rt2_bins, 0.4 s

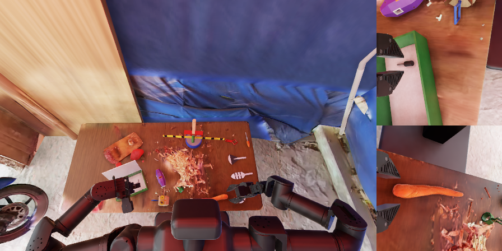R 204 -225 55, -8 49 -87, 99 16 0, 44. L 264 339 75, 28 -5 -96, -14 98 -10, 22. Camera 64 8 1268, 45 1 -90, -1 -100 -1

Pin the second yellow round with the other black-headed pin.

0 128 128 128 128 128 128 148 128 127 124 129 129 131 203
